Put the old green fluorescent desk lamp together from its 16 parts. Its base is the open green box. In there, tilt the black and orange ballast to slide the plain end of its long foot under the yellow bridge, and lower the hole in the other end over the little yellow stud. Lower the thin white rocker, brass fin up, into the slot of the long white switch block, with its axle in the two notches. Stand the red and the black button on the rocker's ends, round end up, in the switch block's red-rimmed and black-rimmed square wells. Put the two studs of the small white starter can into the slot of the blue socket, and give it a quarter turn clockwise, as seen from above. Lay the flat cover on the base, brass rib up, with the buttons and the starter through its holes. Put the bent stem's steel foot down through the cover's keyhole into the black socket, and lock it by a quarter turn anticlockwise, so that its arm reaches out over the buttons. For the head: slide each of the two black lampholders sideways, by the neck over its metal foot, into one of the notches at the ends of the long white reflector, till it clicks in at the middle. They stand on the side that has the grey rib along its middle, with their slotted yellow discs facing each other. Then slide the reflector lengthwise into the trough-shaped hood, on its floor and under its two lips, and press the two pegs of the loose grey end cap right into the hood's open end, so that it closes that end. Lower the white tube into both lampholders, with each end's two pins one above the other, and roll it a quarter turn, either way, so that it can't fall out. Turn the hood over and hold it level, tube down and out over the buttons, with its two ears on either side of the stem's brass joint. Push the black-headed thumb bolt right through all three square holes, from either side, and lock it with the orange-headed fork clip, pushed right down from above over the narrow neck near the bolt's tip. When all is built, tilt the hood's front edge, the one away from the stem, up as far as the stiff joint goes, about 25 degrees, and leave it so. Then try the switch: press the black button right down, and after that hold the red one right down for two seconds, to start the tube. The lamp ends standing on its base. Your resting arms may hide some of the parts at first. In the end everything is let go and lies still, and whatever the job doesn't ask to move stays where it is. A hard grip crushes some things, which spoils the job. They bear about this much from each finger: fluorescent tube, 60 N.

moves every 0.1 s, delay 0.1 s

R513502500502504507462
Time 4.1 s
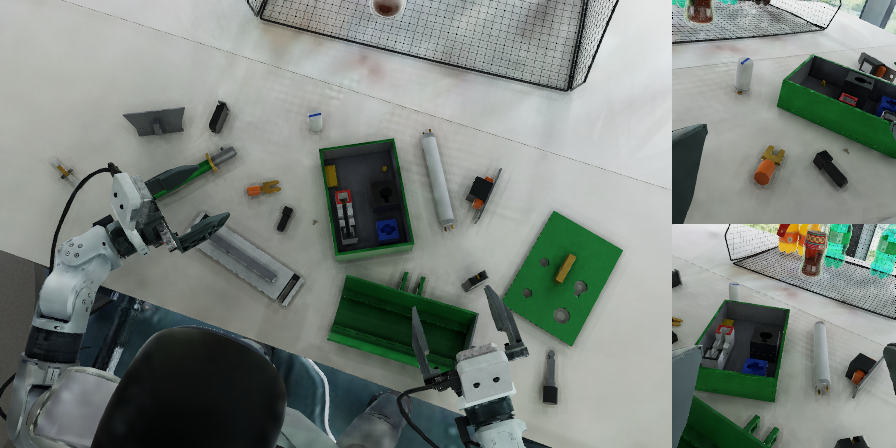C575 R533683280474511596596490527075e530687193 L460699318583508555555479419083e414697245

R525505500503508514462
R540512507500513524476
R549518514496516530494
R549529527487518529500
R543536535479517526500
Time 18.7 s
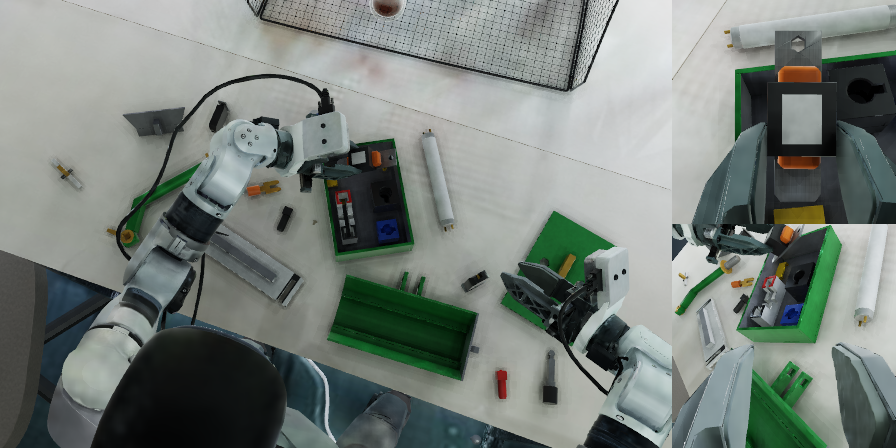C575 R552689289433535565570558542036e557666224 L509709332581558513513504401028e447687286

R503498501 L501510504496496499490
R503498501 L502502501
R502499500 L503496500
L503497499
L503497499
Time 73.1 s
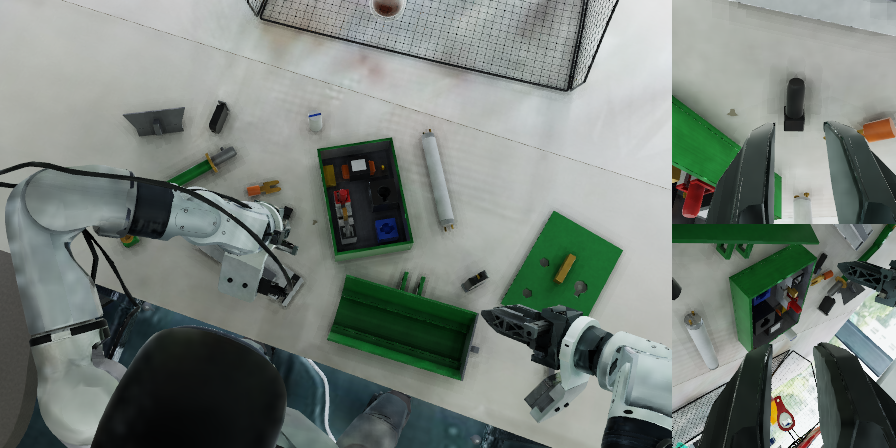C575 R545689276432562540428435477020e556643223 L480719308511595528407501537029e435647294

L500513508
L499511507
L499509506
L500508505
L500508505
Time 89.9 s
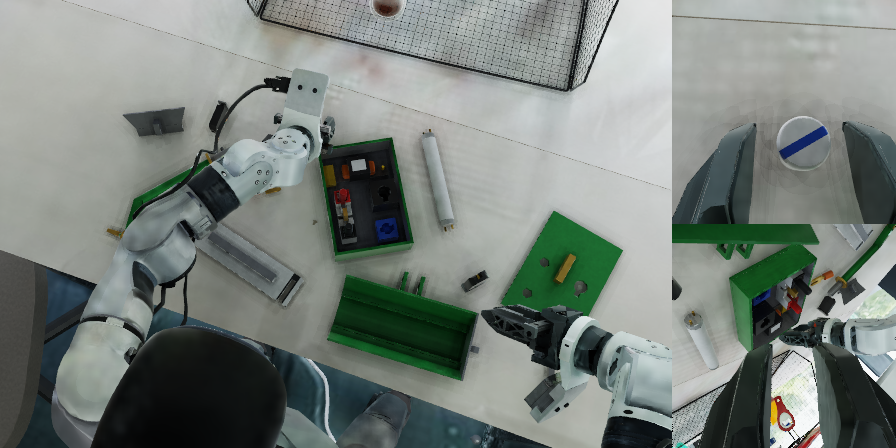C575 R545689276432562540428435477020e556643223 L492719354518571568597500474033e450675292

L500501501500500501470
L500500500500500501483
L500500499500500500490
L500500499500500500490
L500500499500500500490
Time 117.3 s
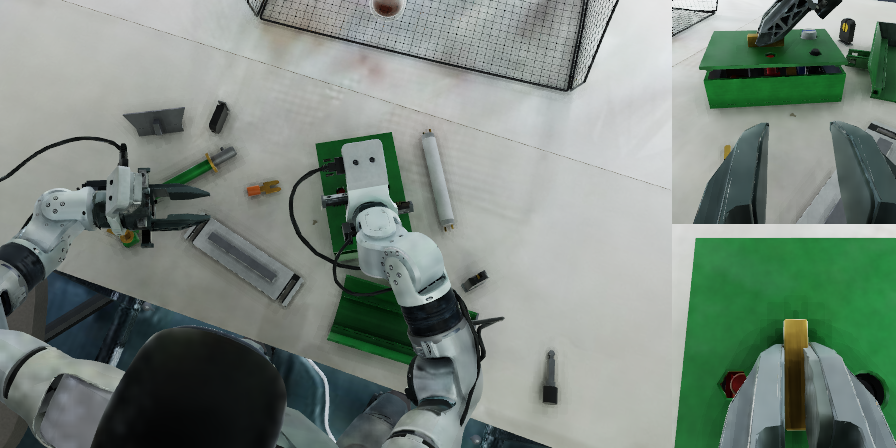C575 R507711325488570570599499517010e533684257 L460699311599511509509501400027e404671269

R502501500
R502501500
R502501500
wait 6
R500501500
R499502501
R499503500
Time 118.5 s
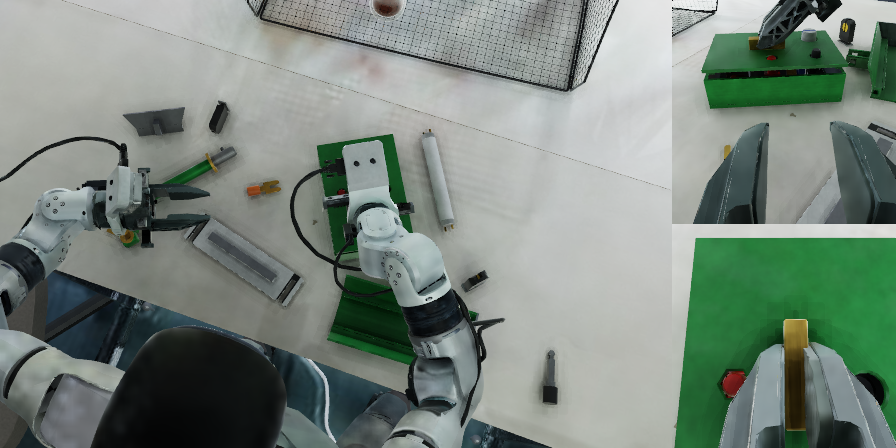C575 R508712325489570570599499517010e533684257 L460699311599511509509501400027e404671269

R500502500
R499501500
R499501500
R499503500
R499504499
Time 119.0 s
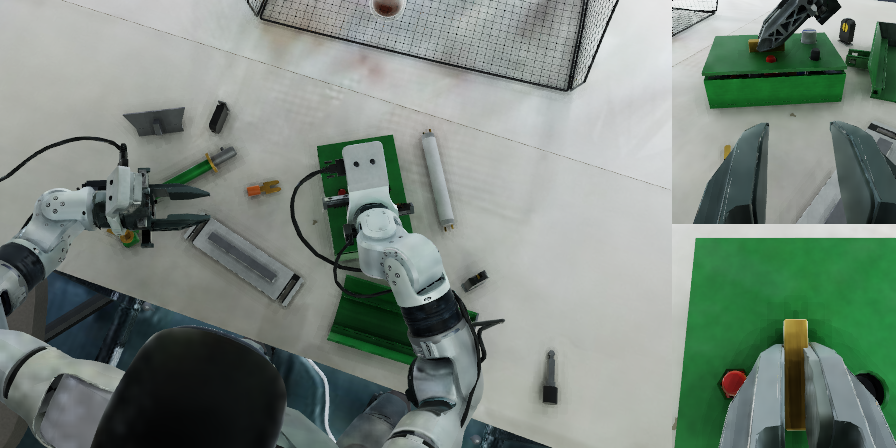C575 R508712325489570570599499517010e533685257 L460699311599511509509501400027e404671269

R500505499
R500505499
R500503499
R500502499
R500503499
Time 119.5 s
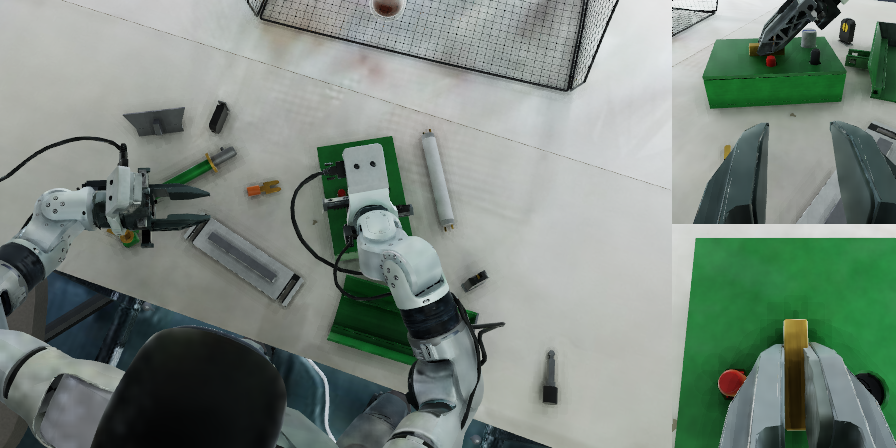C575 R507713325488570570599499517010e533685256 L460699311599511509509501400027e404671270

R500503499
R500503499
R500502499
R500502499
R500502499
R500502499
R500502499
R500502499
R500502499
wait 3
R500500500500500500514 L500502506504504506505
R499499501500500500508 L499503512508508512505
R499499501500500501505 L497507516514514520500
R499498501 L495511516516517526500
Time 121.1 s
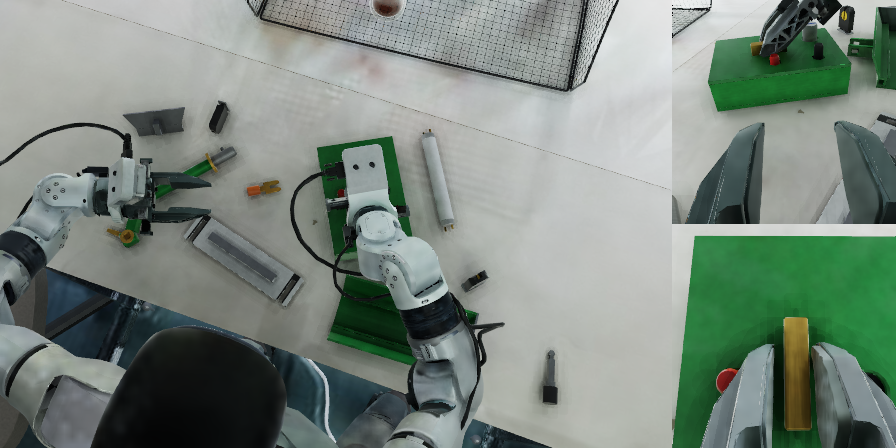C575 R507714325489570571599499517018e533685256 L460699316597525500496515401031e407670274

R499495499 L493513516519517528500
R500492497 L492514516520517528500
R500485492 L493513515522517527500
R500477489 L493511516524517526500
R487478481501485501500 L493511515525518525500
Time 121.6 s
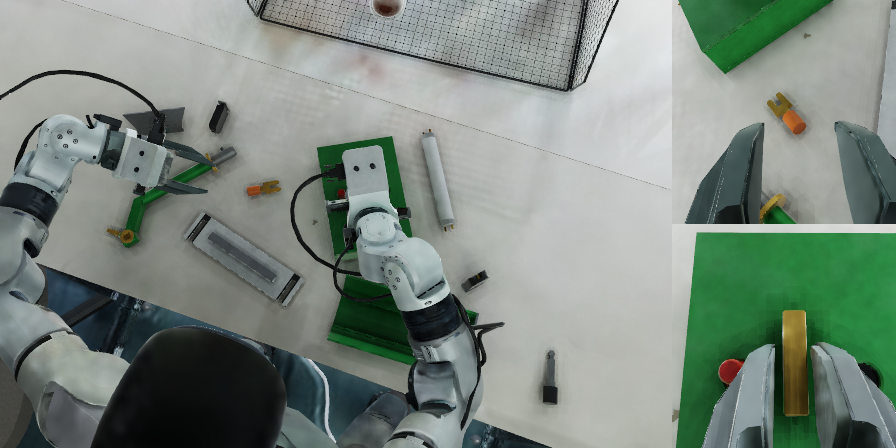C575 R508710322488571570598498518018e535684255 L458703323577563492460539417031e413667283

R474482473501470500500 L494510515526519524500
R457491465500460500500 L495509515527519523500
R442497460500457500500 L495508516528519521500
R437503460500458500500 L497508516528520520500
R436507461501459500500 L498507517528521520500
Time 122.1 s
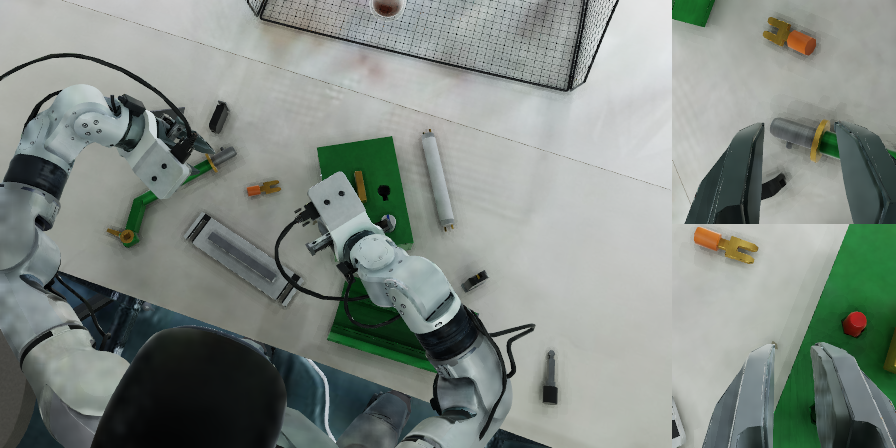C575 R491709308455571554577500564018e538682254 L456706329554584504429548448031e417664287

R443511468501470500500 L498506517528521520500
R450513475501481500500 L499505517528522520500
R462510484501491501500 L500504518529523519500
R476509493501497500500 L500502521530523519500
R490505499 L501501522530523519500
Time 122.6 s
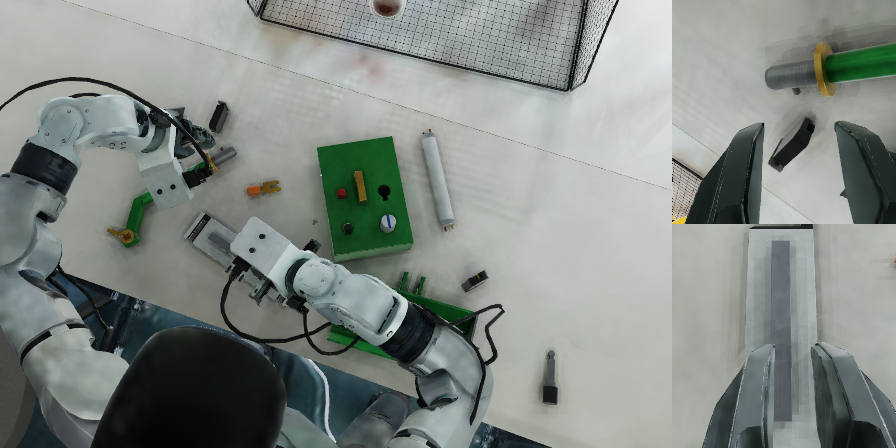C575 R471714297441571538554500584018e534683257 L454710336532591526407535494031e418662288

R496501501 L502501524529523519500
R500499502 L502502523526521518500
R500498502 L501504522523519516500
R500498501 L504506519517514512500
R499498501 L504506517512510509500
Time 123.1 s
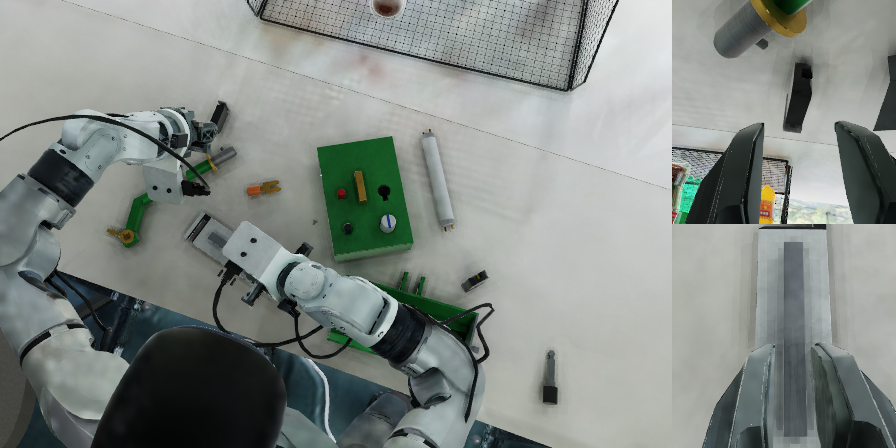C575 R470715297441571538554499584018e532684257 L453713345521584550405505531031e418662288

R499498501 L504503511507506504500
R500498501 L502500507504503502500
R500498501 L503497505
L502497503
L503497502
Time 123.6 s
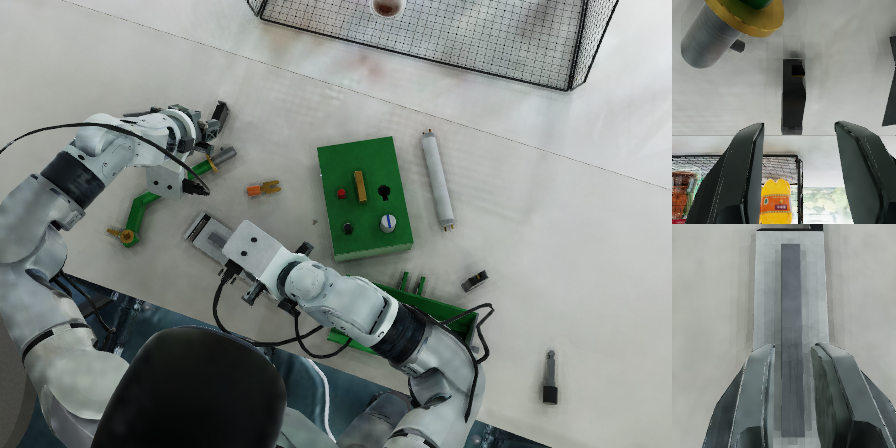C575 R470714297441571539555499584018e532684257 L453715347520583552406502534031e419663288

L504496502
L503497503
L502497502
L501499501
hold
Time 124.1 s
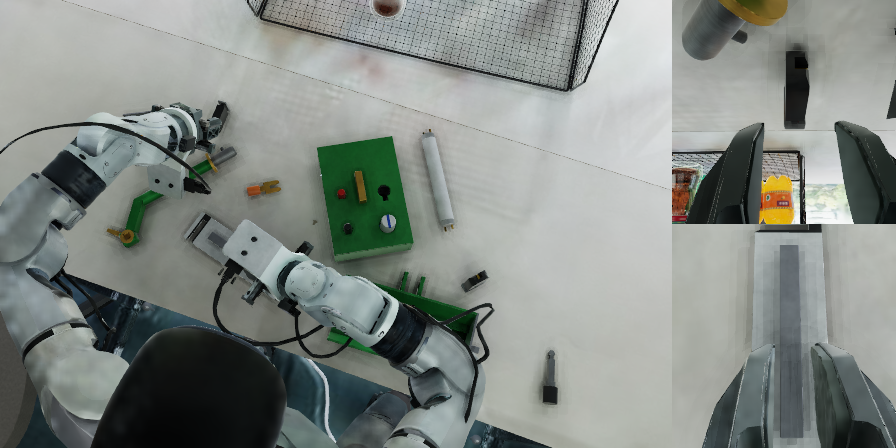C575 R470714297441571539555499584018e532684257 L453714347521582553406501535031e420663289

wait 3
L502507505
L504513509
L502515511
L499512510
L498509508
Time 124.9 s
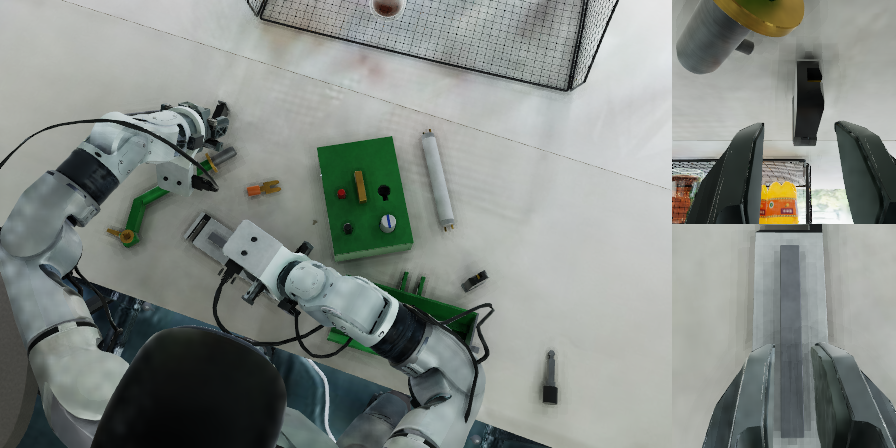C575 R470714297441571539555499584018e532684257 L455719351522582553406502535031e423665290

L499507506
L499507505
L500507505
L500506505
L500506505
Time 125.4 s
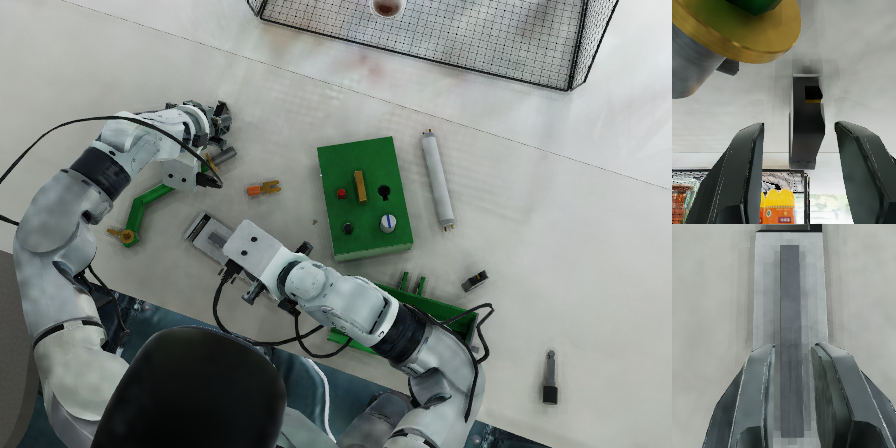C575 R470714297441571539555499584018e532684257 L456722353521582553406502535031e426667291

L499505504
L499503502
hold
hold
hold
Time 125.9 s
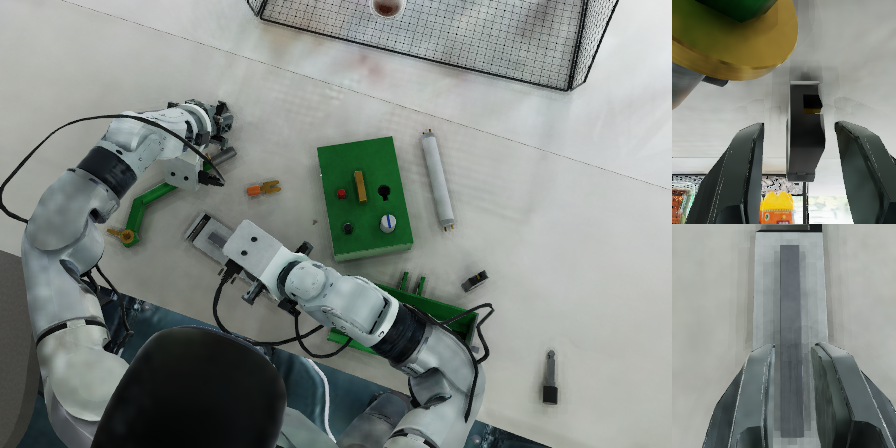C575 R470714297441571539555499584018e532684257 L456723353521582553406502535031e427667292

L499500500500500500469
L499500500500500500469
L500500500500500500483
L499500500500500500489
L499500500500500500489
